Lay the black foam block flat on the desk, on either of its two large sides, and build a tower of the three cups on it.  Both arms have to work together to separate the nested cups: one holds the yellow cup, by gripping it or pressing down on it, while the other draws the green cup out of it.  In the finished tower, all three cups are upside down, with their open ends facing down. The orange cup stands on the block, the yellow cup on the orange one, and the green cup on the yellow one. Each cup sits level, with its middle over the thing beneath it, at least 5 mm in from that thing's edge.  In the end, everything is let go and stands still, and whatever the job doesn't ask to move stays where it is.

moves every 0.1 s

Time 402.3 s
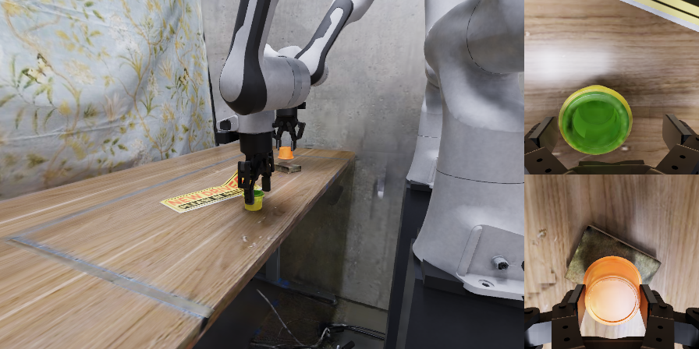C514 R521543508500600499591500459043e603403480 L499559414504600504542495591085e543406361

R498502503 L484488493496499505500
R497501502 L485488493496499505500
R497500501 L485488493496499504500
R497500501 L485488493496499504500
R497500501 L485488493496499504500
R497500502 L485488493496499504500
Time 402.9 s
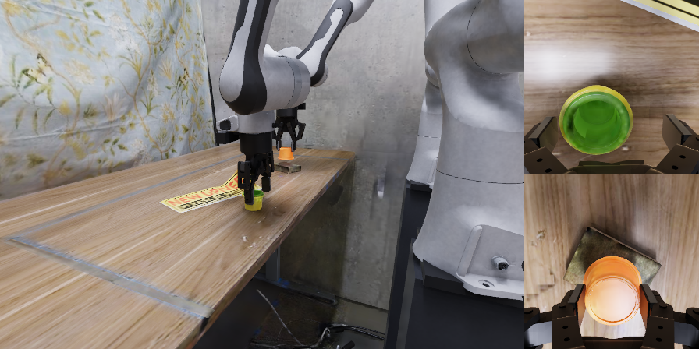C514 R521544508500600499591499459043e602403480 L498558414504600504542495591085e543406361

R497500502 L485488493496499504500
R497500502 L486488494496499504500
R497500502 L490491495497499503500
R497500502 L495495497498499502500
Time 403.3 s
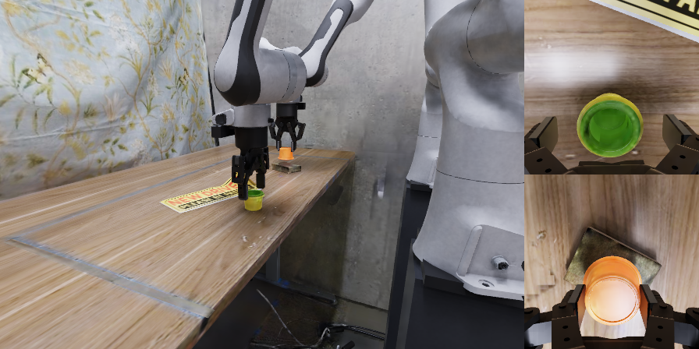C514 R521544509500600499591499459043e602403480 L495556413501600501542499591085e545405361

R497500501 L499499498
R498500501
L502502500
L502502500
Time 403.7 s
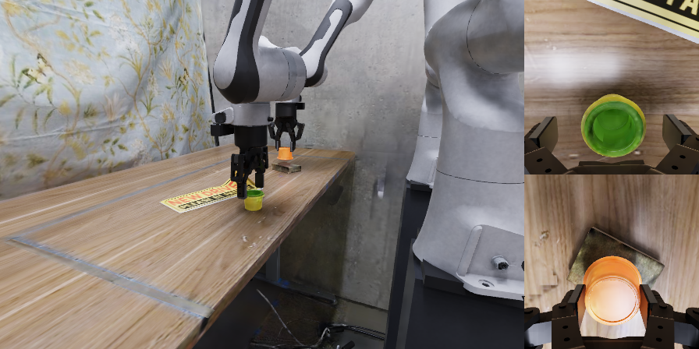C514 R521544509500600500591500459043e602403481 L494555412500600500541500591085e546404361

L502502500
L502501501
R501501500 L502501501
R501502499 L502501501
R502505499 L502501501
R502507499 L501501501
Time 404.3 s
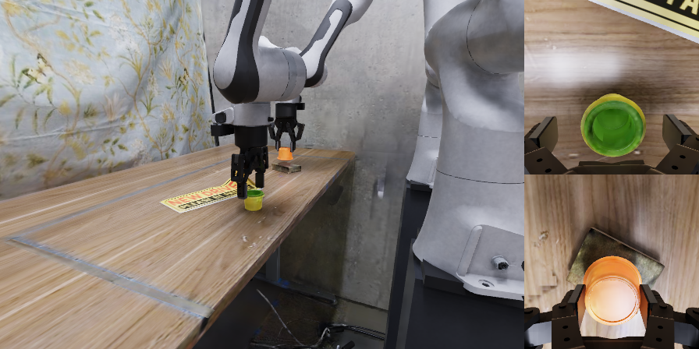C514 R521544509500600500591499459043e602403481 L495555412500600500541500591085e546404362

R502509499
R502510499
R502509499
R501507499
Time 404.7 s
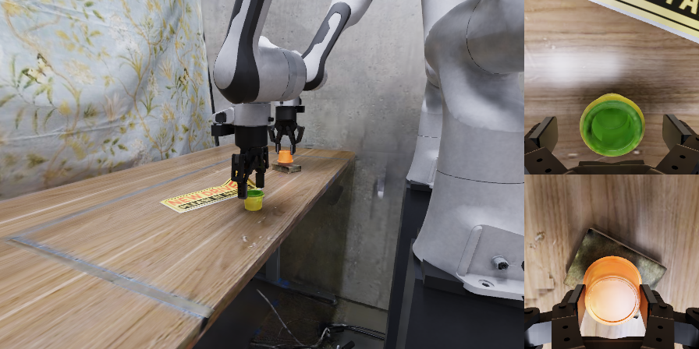C514 R521547509500600499591499459043e600404482 L495555412500600500541500591085e546404362

R501506500
R501505500
R501505500
R501505500
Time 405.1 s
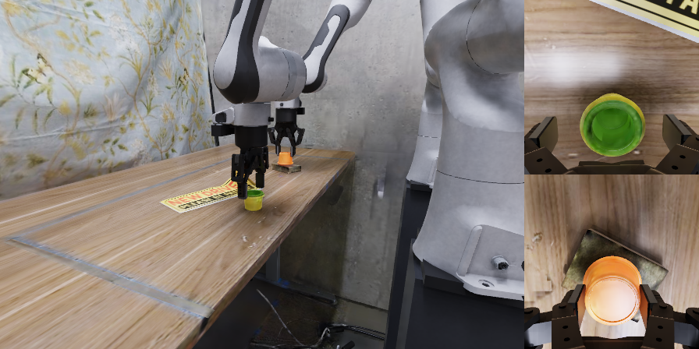C514 R521549509500600499591499459043e599405483 L495555412500600500541500591085e546404362

R501505499
R501505499
R501505499
R501505500
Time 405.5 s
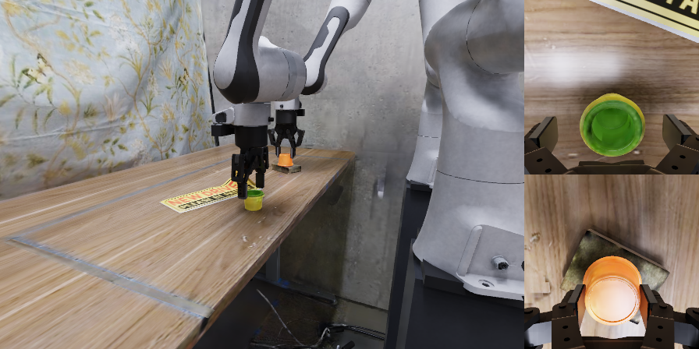C514 R521550509500600500591499459043e598405483 L495555412500600500541500591085e546404362

R501506500
R501506500
R501508500
R501509500
R500500500
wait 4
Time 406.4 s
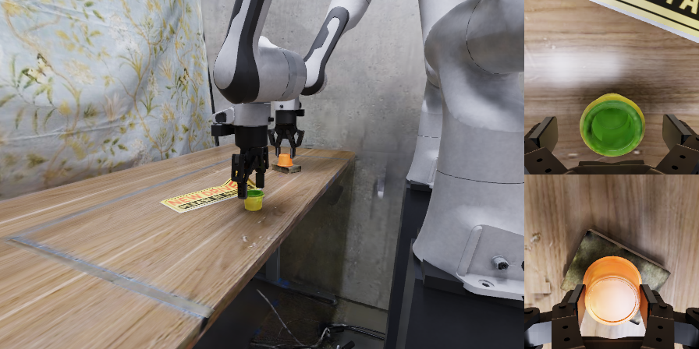C514 R521550509500600500591500459043e598405483 L495555412500600500541500591085e546405362

R500500500500500500533 L501505501
R500500500500500500533 L502510501
R501500500500500500533 L502509502
R501500500500500500526 L502508503
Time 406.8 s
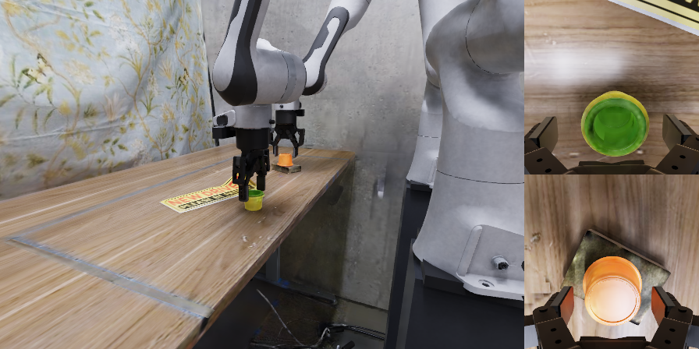C514 R521550509500600500591500459069e598405483 L496557412500600498541501591085e545405362

R500495500500500500513 L500504505
R500490500 L497502505
R501479500 L496500505502500501460
R501469499 L496500505502500501460
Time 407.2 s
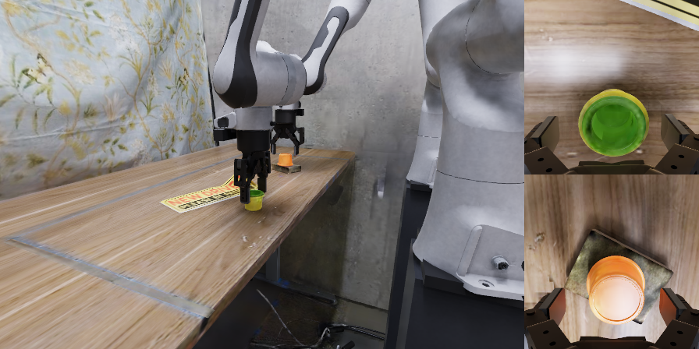C514 R520549509500600500591500459076e598405483 L496558412501600498541501591075e544405362

R503468498496500501506 L496500505502500501460
R505470496492500503506 L497500505502500501460
R506470495485499506506 L497500505502500501460
R507470496480498508500 L497500504502500501460
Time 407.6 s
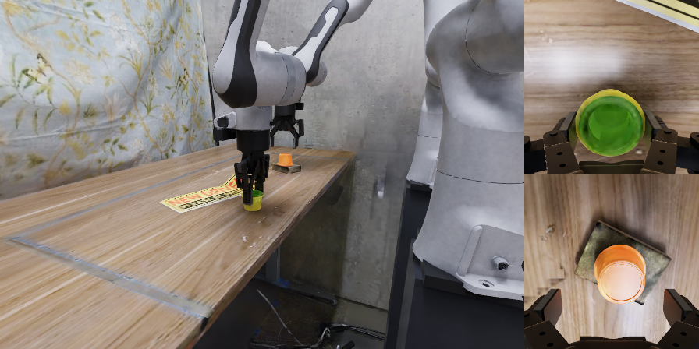C514 R519542509496600492591500458082e602403481 L496558412501600498541501591051e544405362

R508469498476498510500 L497495505502500501460
R507466498475498511500 L498489505
R504466497476498512500 L499475511507500498490
R502466495476498512500 L500461516513499496490
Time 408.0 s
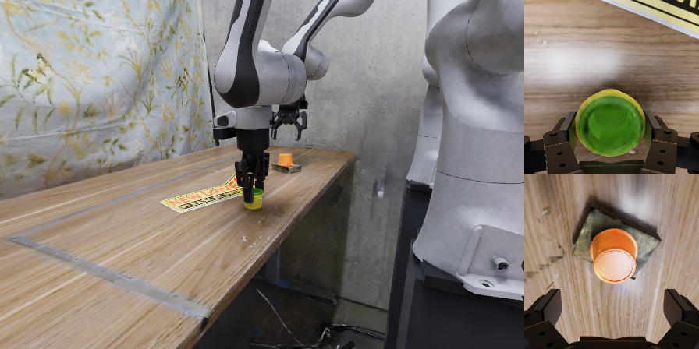C514 R520535510487594469590498457082e607402482 L496556415503600503540497591051e545405362

R500472493482498510500 L499459512512500496490
R499473492482498510500 L499457510514501496490
R499472491481498511500 L503458512515501495490
R499475491483498510500 L506465512514501495490
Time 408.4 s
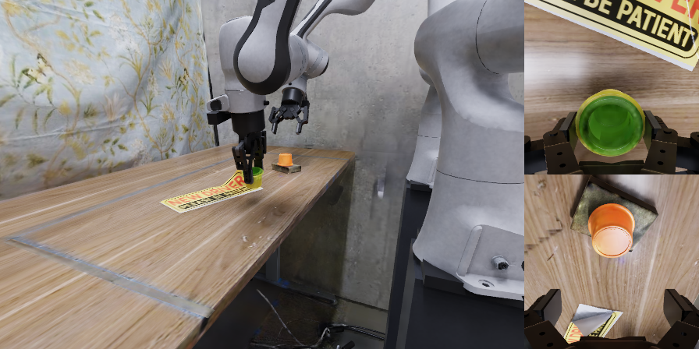C514 R520530508480586452591497458082e608401484 L496545421510598519539479590051e554401360

R498473493481498511500 L506466519515501495490
R497473493480499512500 L506466525517501494490
R496476493482499511500 L504470524516501495490
R494477493482499512500 L504470529518501494490
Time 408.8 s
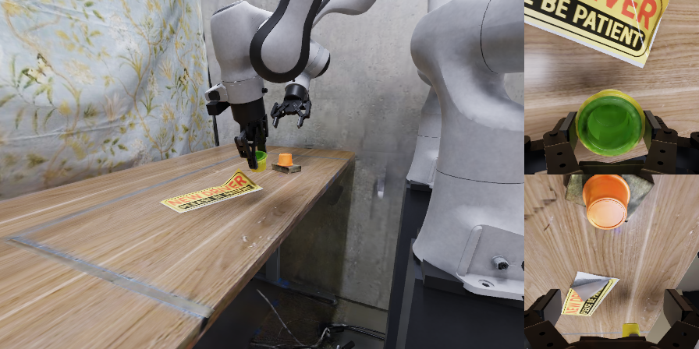C514 R521523507474575439591497458082e609402486 L499536428517593534537462585051e561399363

R493477491480499513500 L504469533519500494490
R492479491482498512500 L504474529517500495490
R491479491481499513500 L504473533519500494490
R490478490480499513500 L505473537521500494490
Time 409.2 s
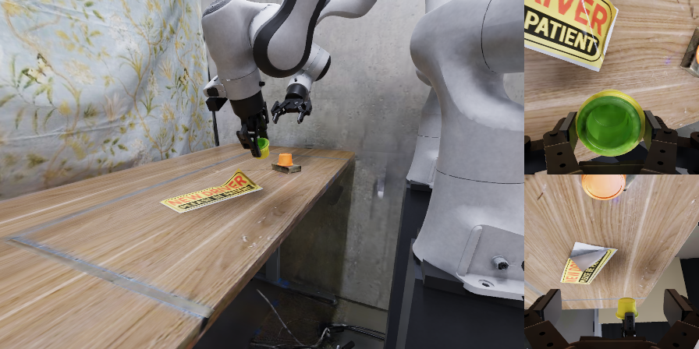C514 R520519505469561427591496458082e608403489 L500530437524584548533446578051e562399363

R490480491482499513500 L504476533519500495490
R489480489481499513500 L504476537520500494490
R488479488480500514500 L505476542522500493490
R489480489482500513500 L504479539521499493490
